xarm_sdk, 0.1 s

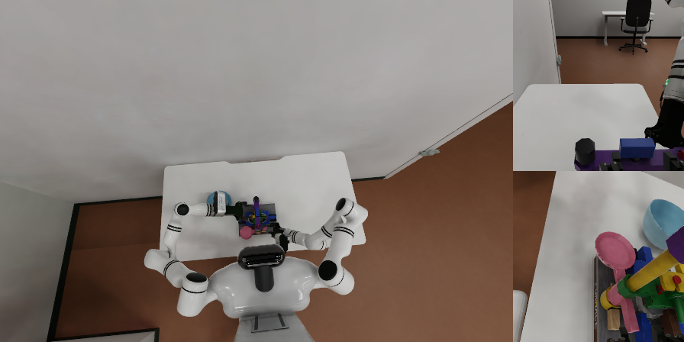R 218 -68 119, 32 53 -79, 92 3 39, 30. L 297 40 269, -2 -86 -51, -100 1 1, 52. Camera 74 11 1396, 36 -2 -93, -10 -100 -1
right.set_servo_cartesian([217.6, -67.7, 118.9, 153.7, -28.5, 104.9])
right.set_gripper_position(435)
left.set_servo_cartesian([297.0, 39.9, 269.4, 178.8, -59.3, -89.6])
left.set_gripper_position(752)

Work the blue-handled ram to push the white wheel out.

right.set_servo_cartesian([219.5, -59.4, 107.3, 154.4, -29.0, 104.0])
right.set_gripper_position(440)
left.set_servo_cartesian([293.6, 26.2, 261.9, 178.2, -60.1, -90.0])
left.set_gripper_position(771)
